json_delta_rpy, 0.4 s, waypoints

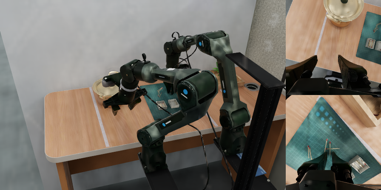R 377 -57 17, 0 0 -100, -75 -66 0, 12. L 168 219 112, 37 10 -92, 27 -96 0, 60. Camera -690 379 734, 81 -23 -54, -27 -96 0

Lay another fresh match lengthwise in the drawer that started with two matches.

{"right": {"position": {"x": -0.5, "y": 0.0, "z": -1.8}, "rotation": {"roll": 0.0, "pitch": 0.3, "yaw": 0.8}, "grip": 0.00}, "left": {"position": {"x": -0.1, "y": 0.0, "z": 0.2}, "rotation": {"roll": 0.0, "pitch": 0.1, "yaw": -0.1}}}
